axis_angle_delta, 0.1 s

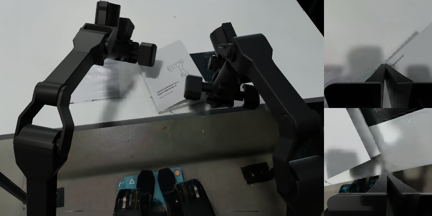R 437 -93 24, 16 11 -98, -1 -99 -12, 0. L 592 146 45, 65 -31 -70, -28 -95 16, 0. Camera -13 18 622, 58 4 -81, 9 -100 2

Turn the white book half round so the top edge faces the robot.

right position: -0.1 0.4 -0.2; rotation: -0.54 -0.05 0.84 3.5
left position: 1.1 -0.2 0.0; rotation: -0.08 -0.57 -0.82 3.4
